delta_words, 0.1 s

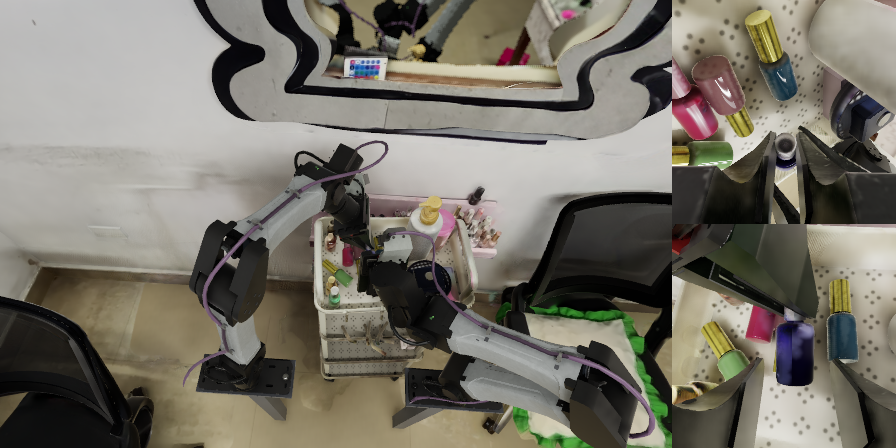R 98 780 381, -22 41 89, 98 12 18, 50. L 90 766 430, 56 83 4, 83 -55 -11, 15. Camera 1016, 2 85 53, 100 -2 0

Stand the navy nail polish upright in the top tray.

R right 4 up 9 near 6 ccw 1 open 1 L right 0 close 13
